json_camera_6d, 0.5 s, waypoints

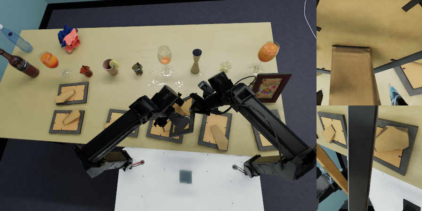R 146 20 773, -61 31 73, 77 45 45, 13. L 69 21 790, 45 5 89, -60 75 26, 70. Camera 943, -13 -33 -93
{"right": {"position": [0.146, 0.020, 0.773], "rotation": [0.195, -0.835, 0.515, 0.771, 0.455, 0.445], "gripper": 0.013}, "left": {"position": [0.069, 0.021, 0.790], "rotation": [0.657, 0.655, -0.373, -0.603, 0.754, 0.261], "gripper": 0.070}}

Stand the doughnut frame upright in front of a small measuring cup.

{"right": {"position": [0.143, 0.023, 0.768], "rotation": [0.180, -0.823, 0.538, 0.757, 0.465, 0.459], "gripper": 0.000}, "left": {"position": [0.064, 0.020, 0.781], "rotation": [0.671, 0.643, -0.370, -0.592, 0.765, 0.254], "gripper": 0.070}}
